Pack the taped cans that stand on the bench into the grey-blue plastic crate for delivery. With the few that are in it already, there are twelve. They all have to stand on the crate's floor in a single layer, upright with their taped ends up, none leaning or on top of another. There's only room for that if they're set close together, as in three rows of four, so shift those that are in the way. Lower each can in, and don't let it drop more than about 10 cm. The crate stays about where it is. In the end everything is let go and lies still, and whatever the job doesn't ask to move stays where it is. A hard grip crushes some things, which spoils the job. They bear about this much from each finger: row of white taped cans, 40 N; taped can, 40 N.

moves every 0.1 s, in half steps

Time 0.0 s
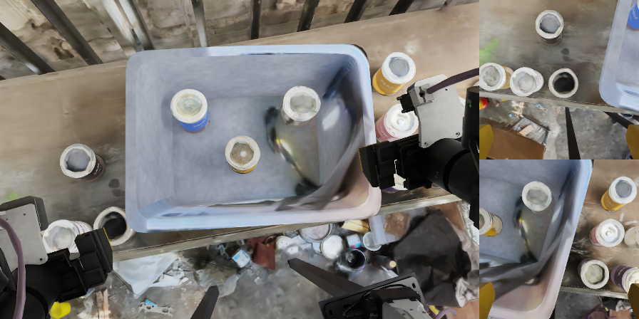C579 R558645284487587548596499528094 L437645247486589543596501529094

R512508501497498497500 L516510510497500495500
R525516500494496492500 L532520521494498490500
R541528500488494489500 L549534534487494486500
R549536501485490488500 L558542540484490483500
R553538502483488485500 L560544540480484482500
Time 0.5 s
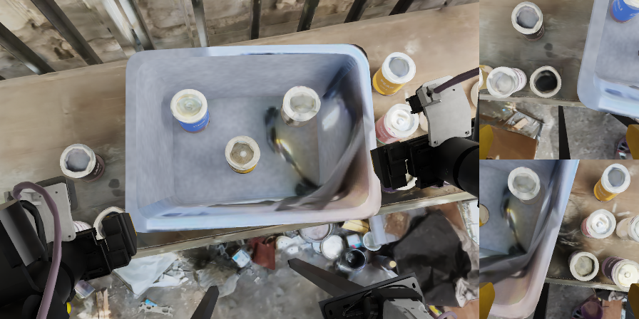C579 R565649284491590542596496529094 L446651253493593537596497527094

R535526501488488491500 L539532525487482486500
R535526501487484493500 L539528525486480490500
R544530499486484492500 L546526529485478494500
R552536499482482491500 L558536538479478492500
R537528499485482494500 L539522533486480496500
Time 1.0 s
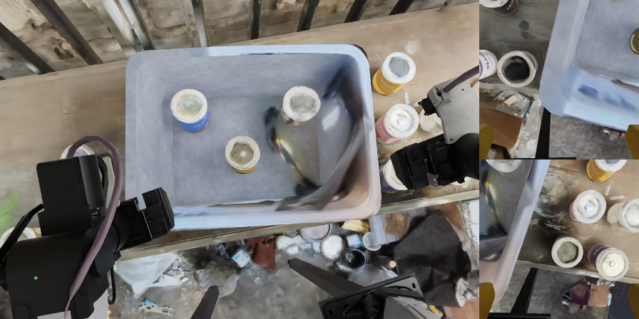C579 R574655284494595532593494536094 L457661259498598521594495533094

R536528497485480496500 L537514532494476500500
R542530497484478498500 L544512536499476504500
R550536499484478500500 L557520544497476503500
R537526501489480501500 L538514537499478504500
R535528499493478502500 L537514541505476505500
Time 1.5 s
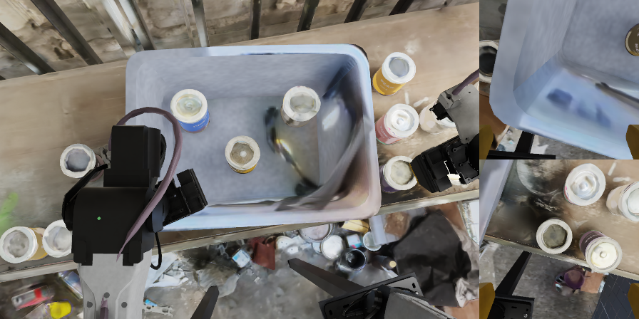C579 R583661283494598520589496545094 L467668264495599512591499541094

R538532496493476504500 L542512546513474507500
R549544496490476506500 L554522554513474507500
R535538501495480505500 L537518539507478506500
R532540502498478506500 L536524536507476506500
R534542503505478505500 L542524544511476507500
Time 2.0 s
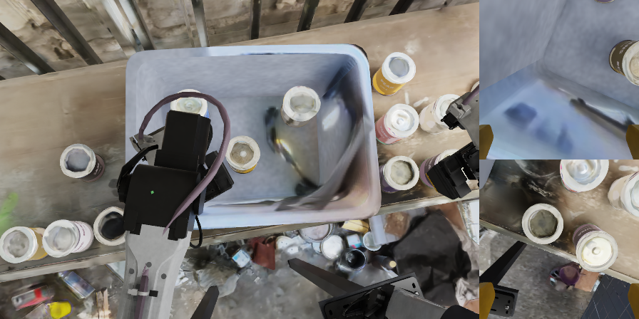C579 R592669281491598515584500554094 L477673271490598515587501550094

R543552503505476505500 L555528552513478507500
R530542504503480505500 L541524540509480506500
R526544505504480507500 L538522543511478507500
R527550507508480508500 L543518550515478506500
R534560505508478508500 L555524558517478507500
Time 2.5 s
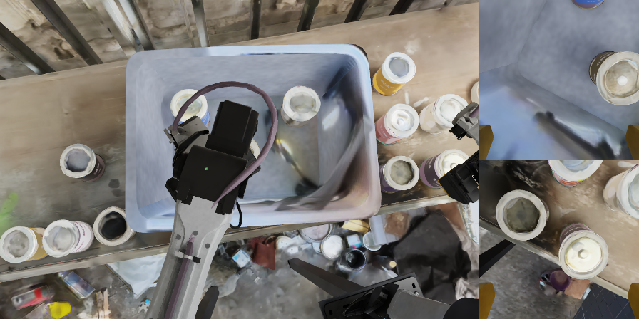C579 R600679282487598517578500562094 L488682278485597517582503557094

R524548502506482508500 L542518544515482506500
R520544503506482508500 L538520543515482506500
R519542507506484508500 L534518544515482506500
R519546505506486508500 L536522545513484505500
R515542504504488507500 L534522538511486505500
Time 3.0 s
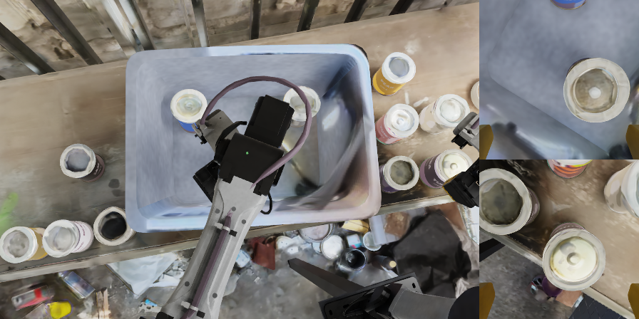C579 R605688282483597518573500569094 L496690284480596519578504562094

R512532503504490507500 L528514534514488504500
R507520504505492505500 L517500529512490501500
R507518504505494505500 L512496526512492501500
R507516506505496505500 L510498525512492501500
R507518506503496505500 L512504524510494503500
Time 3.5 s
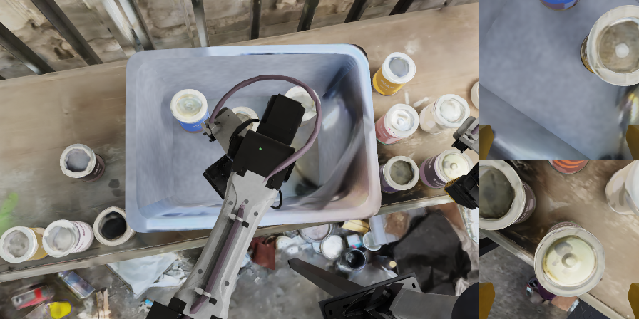C579 R607692282482597518570500572094 L499693287479595521576503565094

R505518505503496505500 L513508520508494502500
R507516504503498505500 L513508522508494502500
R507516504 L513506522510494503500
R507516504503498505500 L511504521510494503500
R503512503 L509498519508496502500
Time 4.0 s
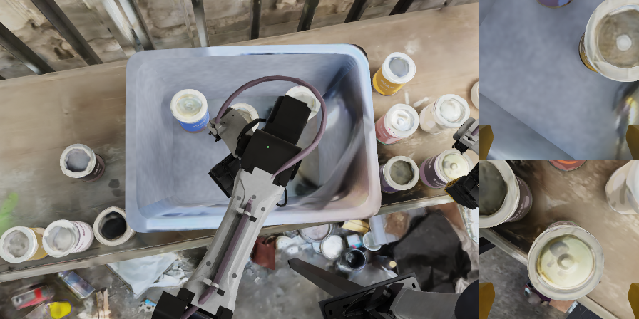C579 R608694282481596518569500573094 L501696288477595522575503566094

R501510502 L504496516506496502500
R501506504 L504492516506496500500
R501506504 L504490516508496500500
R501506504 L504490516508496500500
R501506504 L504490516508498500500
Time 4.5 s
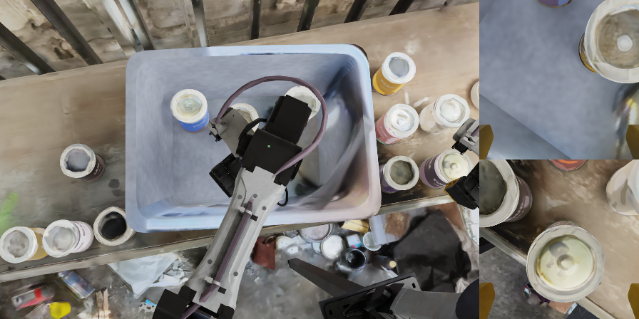C579 R608694282480596519568500573094 L501696289477595522574502567094

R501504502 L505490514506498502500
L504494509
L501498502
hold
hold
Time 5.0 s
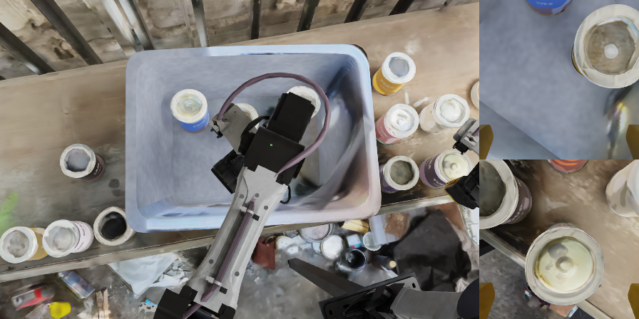C579 R608695282479596519568500573094 L501695290477594525574501568094

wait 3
L502498517
L503492534501500498500
L505492553
L504490557
L498492553
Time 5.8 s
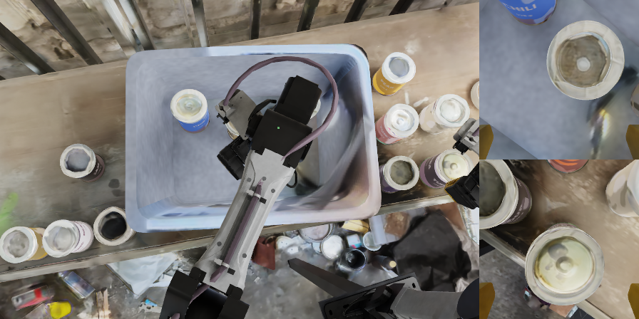C579 R608695282479596519568500573094 L504694298477594525574500568094

L494494546502502499500
L492496537
L491496525
L491500518
L490506516
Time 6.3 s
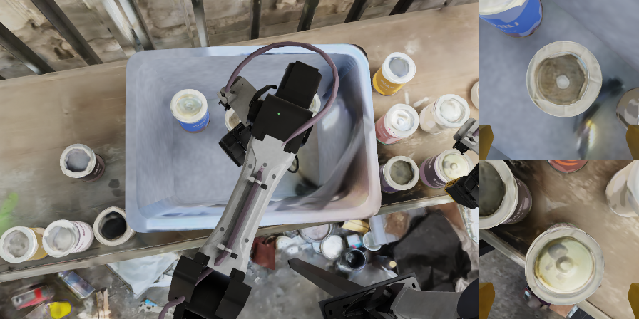C579 R608695282479596519568500573094 L505694303477594526574499568094

L489510518
L489512518
L487512517501502498500
L488508513
L489504510
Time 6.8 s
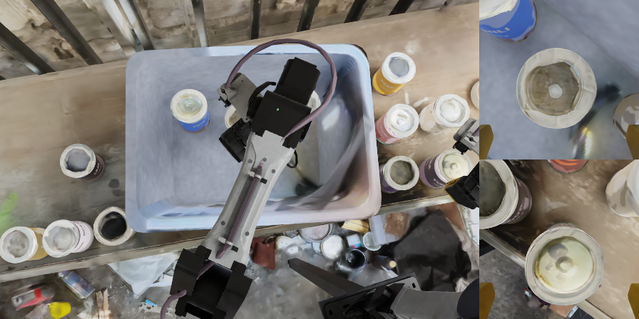C579 R608695282479596519568500573094 L505696305477594527574499568094

L489506503
L489506503
L489506503
L489506503
L490506499
L496506499
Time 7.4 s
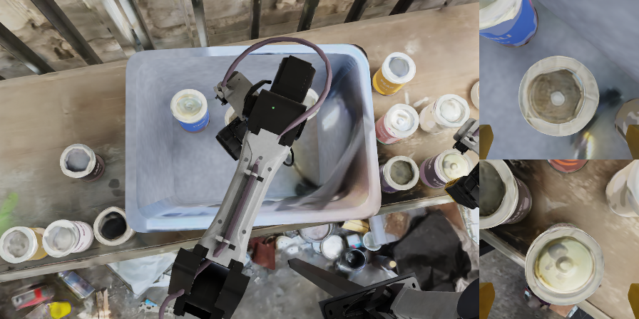C579 R608695282479596519568500573094 L503696306477594527574499567094

L501504496
hold
hold
hold
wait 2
L494510500499498502500
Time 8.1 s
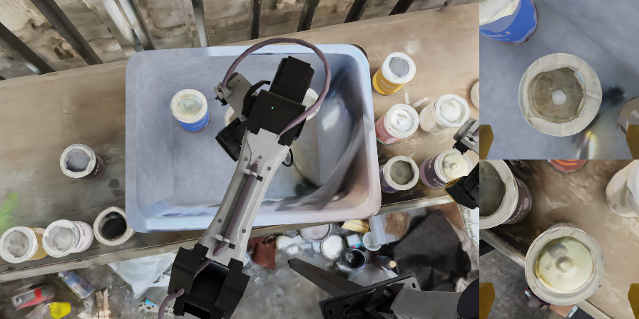C579 R608695282479596519568500573094 L503697306478594526574499567094

L488524499497498503500
L484538504
L480546511
L481546516501500502500
L484546514
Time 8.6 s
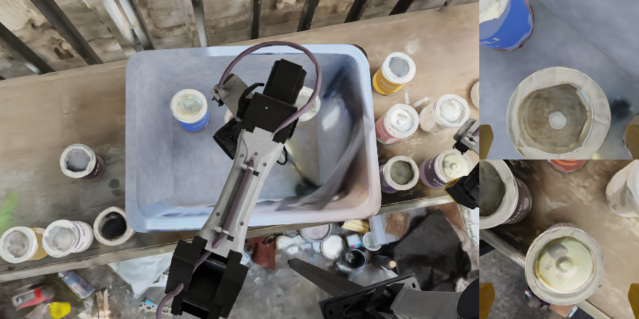C579 R608695282479596519568500573094 L501704308478594527574498567094

L489540510499500504500
L491532510
L493526504
L491522502
L494518500497500503495
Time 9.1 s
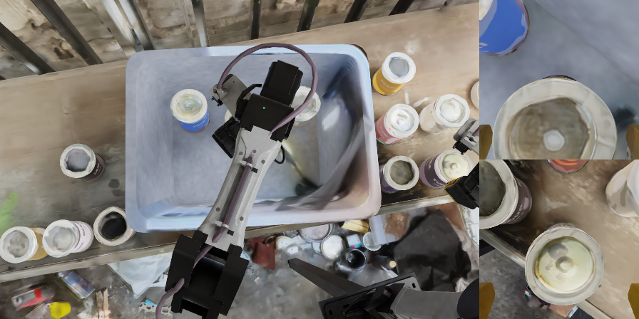C579 R608695282479596519568500573094 L501707310478593528574497567093

L494514500499500504495
L494514500499500504490
L492512500497500503490
L494508500499498504490
L495506503499498502490
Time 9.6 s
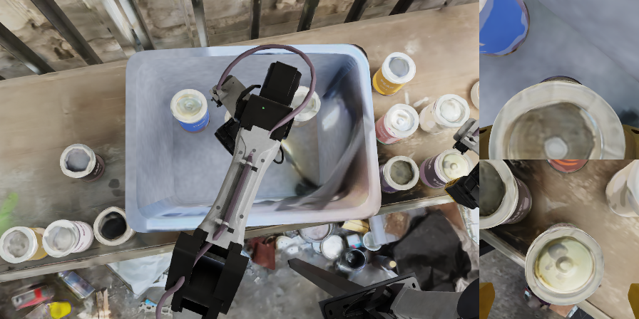C579 R608695282479596519568500573094 L501708310477594527574498567076

L498502501501500502490
L498498501502500501490
L498496501502500501490
L498498499500500500490
L498498499500500500495
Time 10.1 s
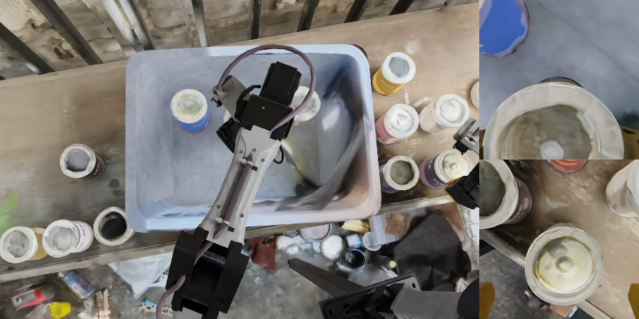C579 R608695282479596519568500573094 L500709310477593527574499567068

L498496499500500500495
L498498499500500500495
L498498499500500500505
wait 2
L500498500
L499496502
L500486500
L500474500502500501500
L489460512508498502500
L476448521512498503500
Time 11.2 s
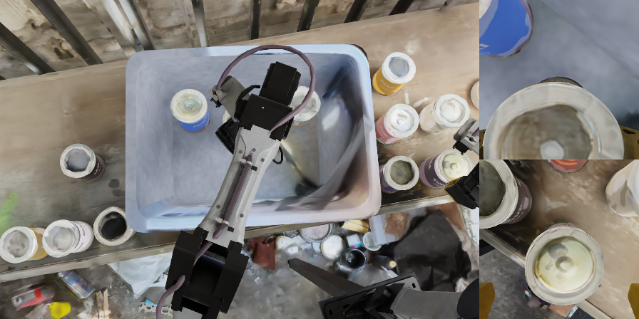C579 R608695282479596519568500573094 L499709309476593526574500567068

L474450526514498504500
L480454528514500502500
L492456529517502498500
L499458529518502496500
L500460523513502497500
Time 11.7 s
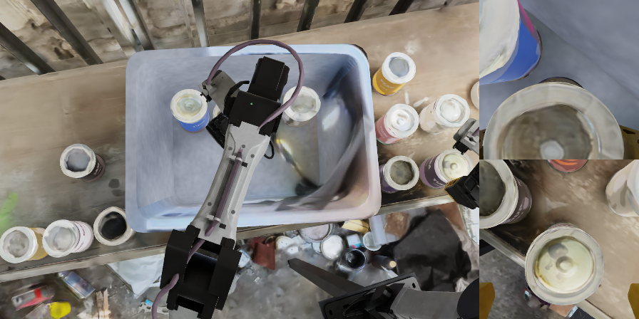C579 R608695282479596519568500573094 L494708313474592529573500568068

L501462513509502498500
L503462511509500498500
L507462512509500496500
L508464510509500496500
L507464512511500497500
L507462512511500497500
L508464510509500496500
L508464510509500496500
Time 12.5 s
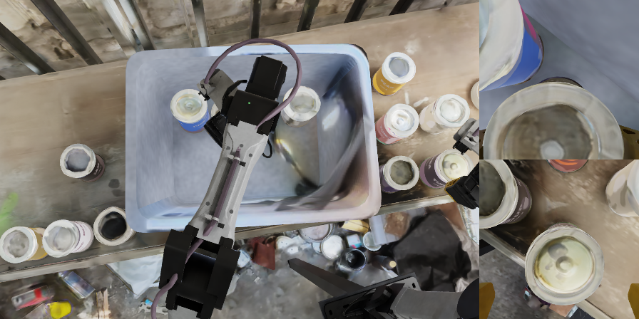C579 R608695282479596519568500573094 L494707313474592530573499568068

L508466510509500496500
L505474505507500498500
L503486503
L504496501
L504504501
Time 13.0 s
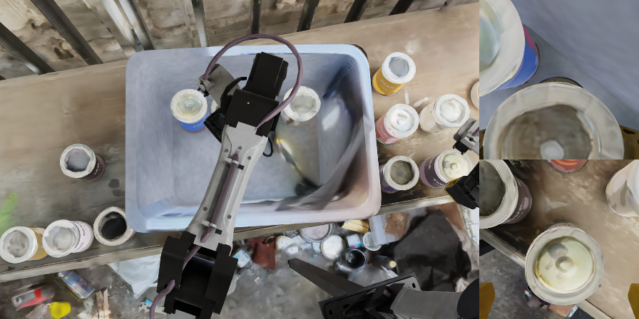C579 R608695282479596519568500573094 L494703314475591533573496568068

L502504499
L502506499
L502506499
L501506498
L501506498
L501506498
L501506498
L498506499
L498506499
L501506498
L501506498
L501506498
R499520496 L494518500
R497540489 L489528503
R490558491 L485536500
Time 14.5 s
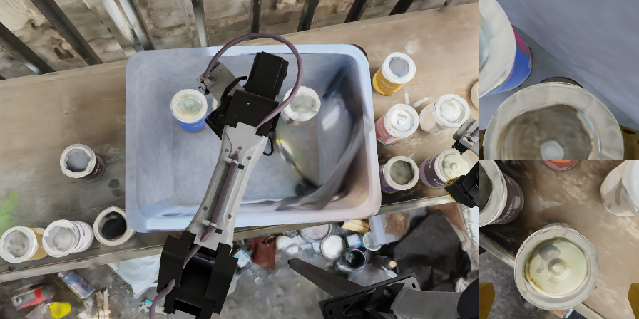C579 R609698283481596521569498573094 L495703316475590536573493568068

R483564493495500505500 L484540500493500502500
R487554503 L482536499493500502500
R485546502497498505500 L482538499493502502500
R485530500 L485540496491502504500
R482518497 L486538492491502504500
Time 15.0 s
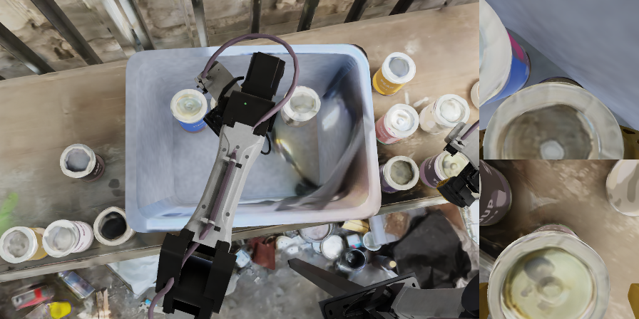C579 R610705284481596522569497572094 L494704317476590537573492568068

R482512497497500503495 L488534491491502504500
R482512497497500503495 L488536491491502504500
R483512495497500503490 L488532491491502504500
R481510495497498503490 L488532491491500504500
R485506496497498503490 L489528493491500502500
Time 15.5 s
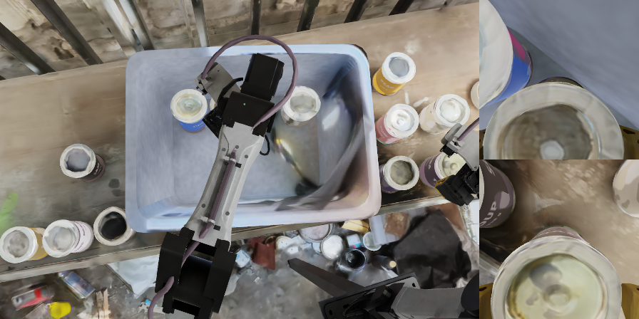C579 R609707284480596521569499573079 L493705317475590536574493567068

R492502500499500502490 L491524494493500502500
R496500501499500502490 L495524495493500502500
R496500499500500500490 L499518496
R498500499500500500490 L501510496
R496500499500500500495
